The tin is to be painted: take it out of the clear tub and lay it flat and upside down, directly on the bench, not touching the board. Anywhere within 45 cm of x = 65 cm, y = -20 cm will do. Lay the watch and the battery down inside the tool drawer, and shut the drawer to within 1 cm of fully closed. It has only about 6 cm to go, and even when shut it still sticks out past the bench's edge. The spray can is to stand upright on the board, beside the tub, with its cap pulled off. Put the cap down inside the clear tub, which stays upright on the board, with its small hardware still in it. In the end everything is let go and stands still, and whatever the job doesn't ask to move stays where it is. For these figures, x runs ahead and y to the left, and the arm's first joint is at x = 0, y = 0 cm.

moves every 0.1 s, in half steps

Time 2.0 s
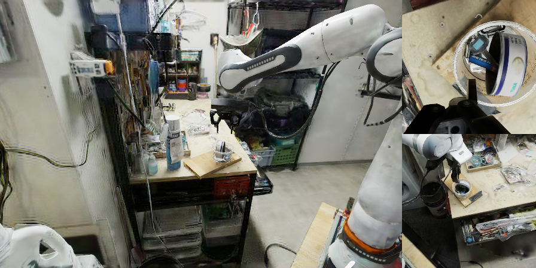C526 R527596453500600505401500517060e609505365

R481502515491520502500
R482502513491520502500
R484502512491520502500
R486500511493518500500
R488498507493512500500
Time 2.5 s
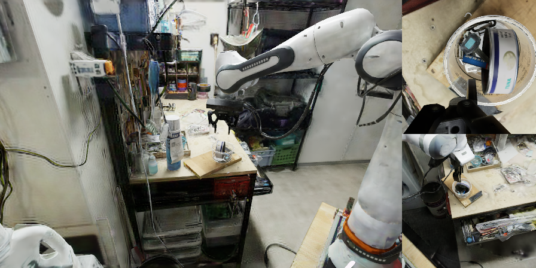C526 R525598456500600503403499526060e607507369

R492494503493508500500
R494492499494506499500
R496492498494506499500
R496492498496504501500
R496492498496504501500
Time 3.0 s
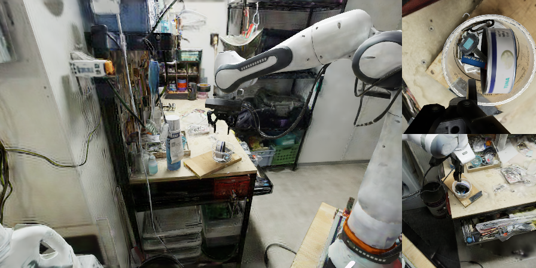C526 R525598456500600502404500528060e606507370

R496494498
R497496500
hold
hold
hold
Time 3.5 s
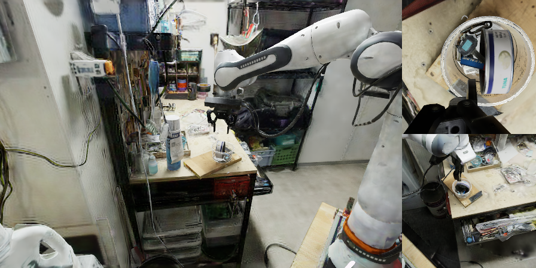C526 R524597456500600500404500529060e606507371

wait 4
R502518503
R505538506
R504556509
R504564512
R502564513
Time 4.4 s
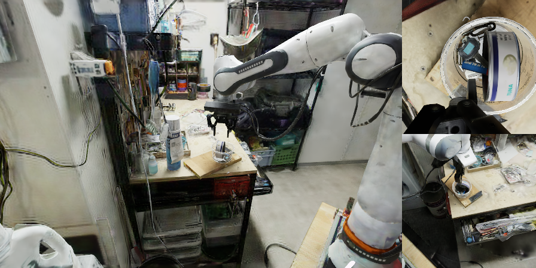C526 R525604457501600498404502530060e604508373

R503554510
R503542508
R503534508
R504528505
R504526505
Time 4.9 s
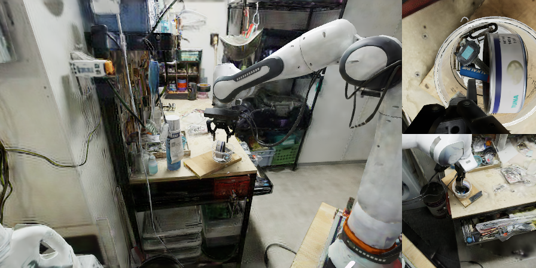C526 R525610457501600498405502530060e603509375

R504522505
R504522505
R504524505
R504520505
R504516505
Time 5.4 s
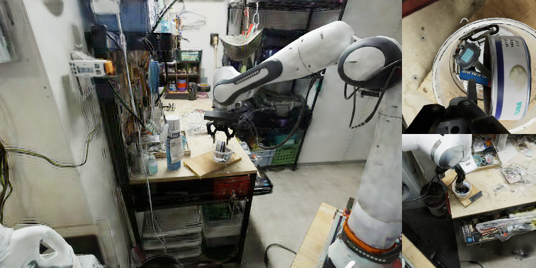C526 R525613457501600497405502530060e603510375

R504512505
R504508505506498501460
R505506504506498501460
R507502502504498499460
R507498502503498500460
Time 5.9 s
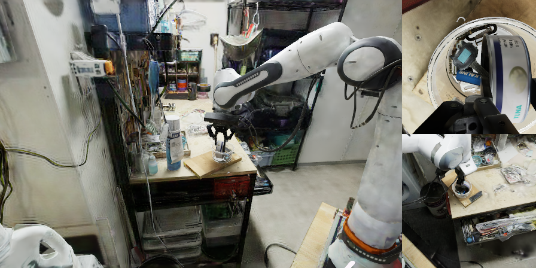C526 R524615458500600499405500530037e603510375

R507496502502498499461
R506494501502498499466
R504494499502498499466
R503496498502498499466
R500496497
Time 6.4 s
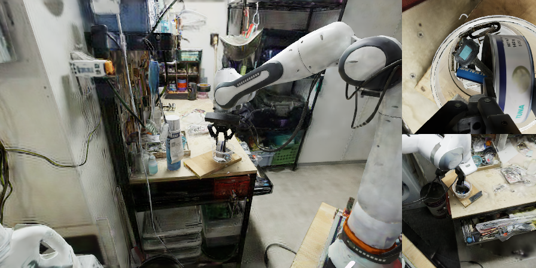C526 R525615458500600500404500530034e603510375

hold
hold
hold
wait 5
R503498500500500507490
R504496499501500512490
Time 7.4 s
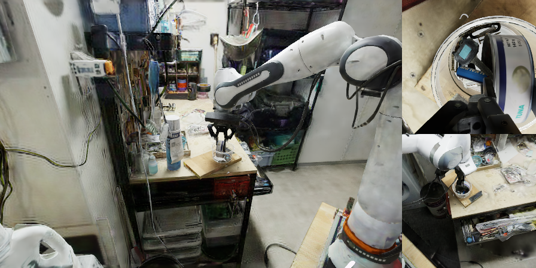C526 R525614458500600501404499529034e604509374

R510488497504500525490
R513482490503502538490
R519476488502502546490
R526472485503500548490
R529472485505500549490
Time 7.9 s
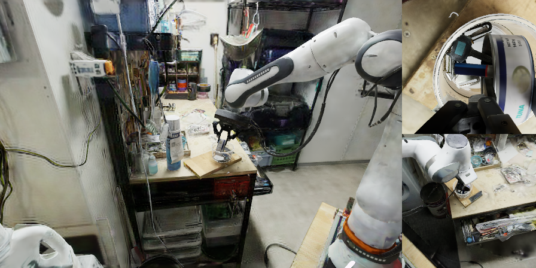C526 R527612459478597503406478527034e609506368

R526472485505500549490
R523476487502498549490
R522478489503498548490
R518478494503498548490
R515478496503496548490
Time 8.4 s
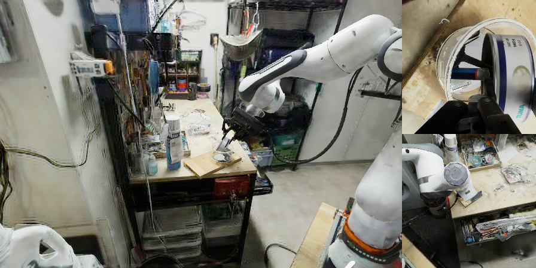C526 R531609457450586503417450525034e616504361

R512472499503494548490
R507466500502494549490
R502442499498490547490
R499418498496486548490
R501408522497486545490
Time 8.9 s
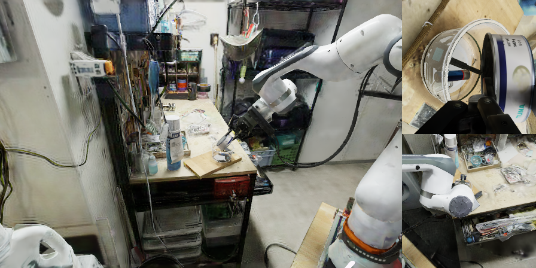C526 R533603457429570500431430520034e619503360

R503406548499486541490
R507434575503490533490
R507464595504492525490
R504492608505494519490
R494504588501496514490
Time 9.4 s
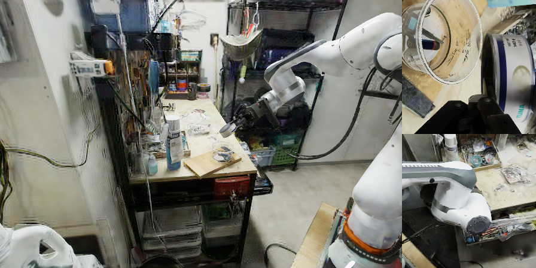C526 R539594467419559498442420514034e620504365

R493510590501496514490
R495508596501494514490
R501506607502494516490
R499502591502496513490
R501504594504496515490
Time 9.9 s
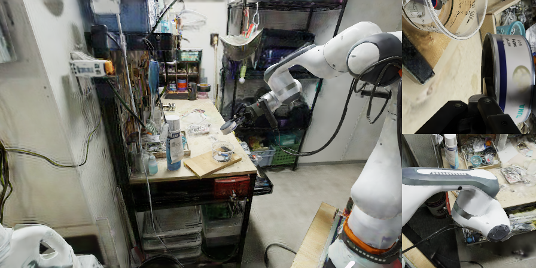C526 R541597481417556498444418510034e616507377

R501504597504496515490
R504504608503496518490
R501502590502496516490
R501504594502496516490
R502506599504496515490
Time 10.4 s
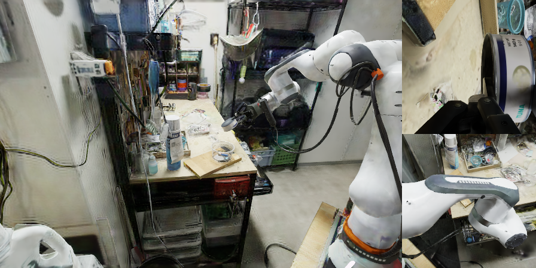C526 R545599494415552498448415507034e613513388

R505504609505494516490
R501502590504496515490
R504506595503494518490
R504508598503494518490
R505510606505494516490
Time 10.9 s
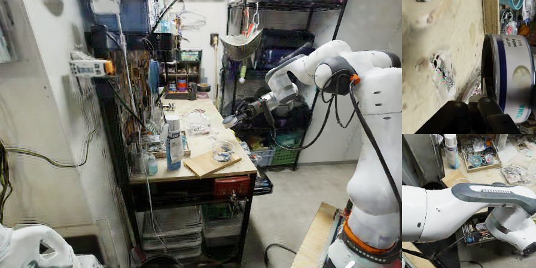C526 R548601508413549498451413503034e612521399

R505526609505494516490
R499540608506494518490
R494536585503496518490
R484552565501496514490
R475560547501496514490
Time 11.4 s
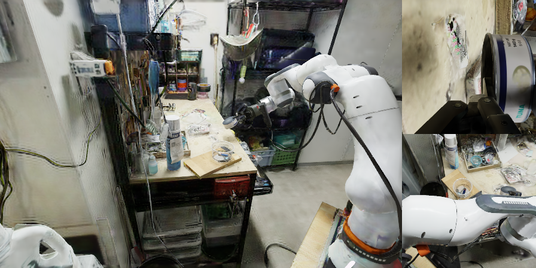C526 R550609521411546498454411500034e612532411

R471552535500496513490
R471550527500498513490
R477542525500500513490
R480536523501500512490
R483530523501502512490
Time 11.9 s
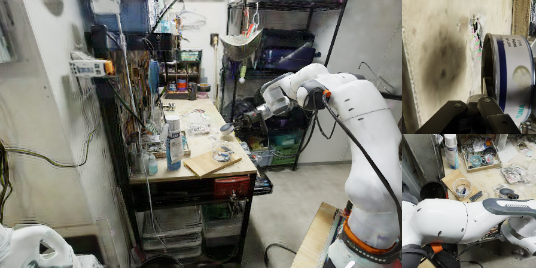C526 R547620522411545496455411499034e611538416

R485520524500502510490
R487516525500504510490
R488512527500504510490
R489512526500504510490
R489514526500504510490
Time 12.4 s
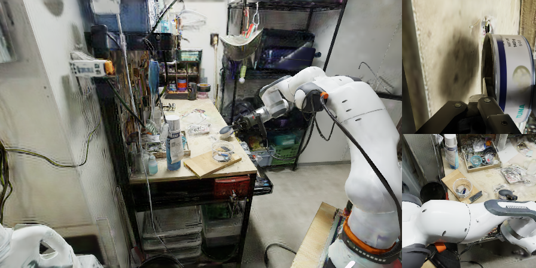C526 R546624521411545495455411499034e610541417

R489510526500504510490
R489508526503504510490
R489506526503504510490
R491502524502506509490
R491500524500506510490
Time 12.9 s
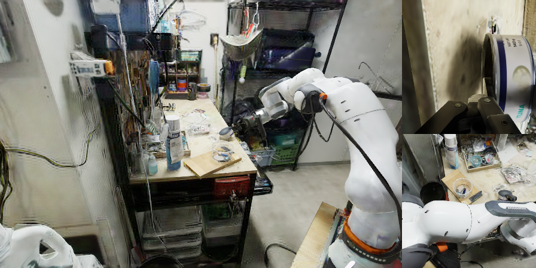C526 R546626522411545495456410498034e610542418

R493500523500506510540
R491500522500504510540
R491500522500504510540
R491498522500504510534
R493500520500504507526
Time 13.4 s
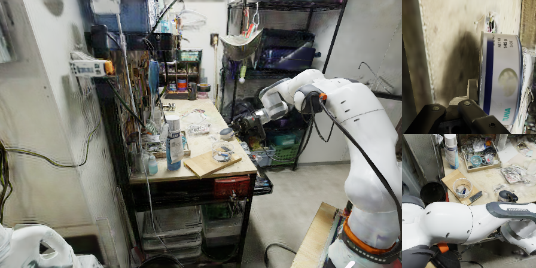C526 R545626523409542496458409499064e611543419

R496500515501502504517
R497500510501502502508
R498498504
hold
R498498497
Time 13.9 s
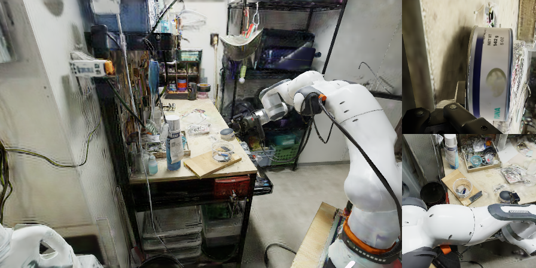C526 R545626525409541498459409499076e611545420

R499498496
R499500496
R499500496
R499500496
R499500496
R501500494
R501500494
R501500494
R502500496
R502500496
R502498496
R502498496
R502498496
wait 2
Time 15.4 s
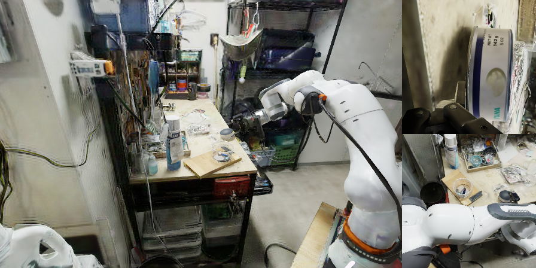C526 R544626525409541498459409499076e611544419

hold
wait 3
R508502501
R518500501
R534500502
R547498502
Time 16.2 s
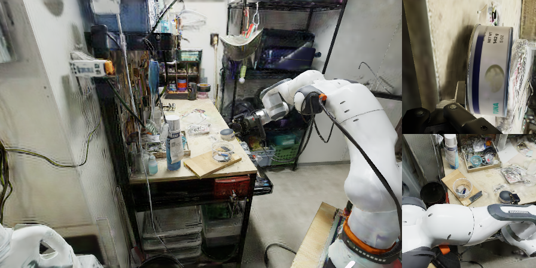C526 R547626525409542499458409499076e611544419

R552488498502494499500
R554478494504490495500
R544458489508480487500
R536442488513474480500
R524428489517468472500
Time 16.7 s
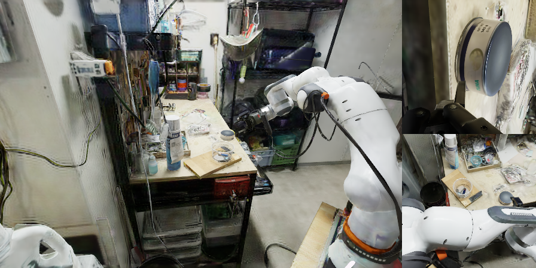C526 R555622526413549496452413491076e613541418

R520420493520464467500
R511428484522462463500
R504436479521462461500
R495454461520462460460
R488468448520464460460
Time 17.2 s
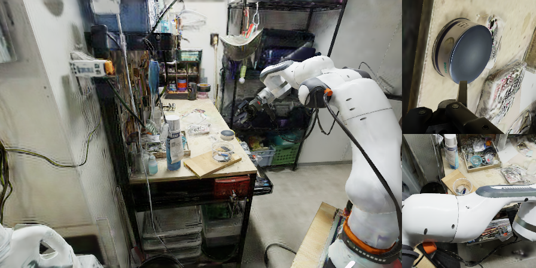C526 R556608523427568489438428467069e611535413

R480486430520464460460
R474498417521466461464
R483508428515474471473
R482512423517476472482
R484516419517476472492
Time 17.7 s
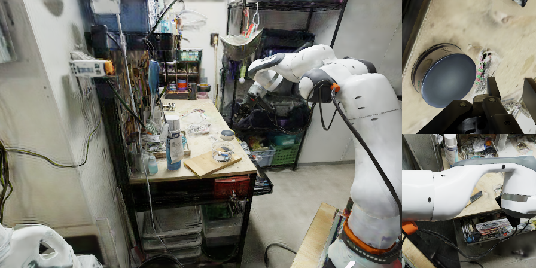C526 R550606510445582486434446448028e605526403

R489516426515478474500
R480514417517478472500
R477512414518476471500
R482510421518478474500
R480510417518478474500
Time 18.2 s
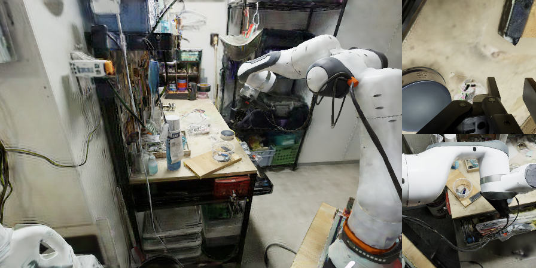C526 R544608496460591488435463434028e602518392

R479510416518478471500
R484508426516480475500
R479506423517480472500
R475506421518480471500
R480506430518484474500
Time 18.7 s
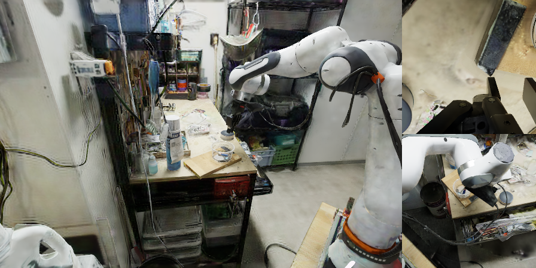C526 R538610482477597493442481421028e602512381

R472504426518482474500
R472504423519482473500
R476502435518484474500
R476502438519486475500
R477500447517488479500
